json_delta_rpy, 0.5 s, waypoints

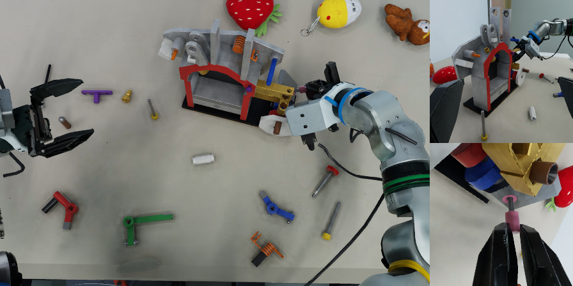R 409 -215 83, 63 30 -72, 62 37 69, 11. L 324 157 181, 33 -94 11, -94 -33 1, 82. Camera 80 -42 663, 36 0 -93, 0 -100 0

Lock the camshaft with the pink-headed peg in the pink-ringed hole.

{"right": {"position": {"x": 0.0, "y": 5.8, "z": -4.5}, "rotation": {"roll": -0.1, "pitch": 0.2, "yaw": 0.9}, "grip": 0.00}, "left": {"position": {"x": 0.0, "y": -0.1, "z": -0.1}, "rotation": {"roll": 0.0, "pitch": 0.1, "yaw": -0.1}}}
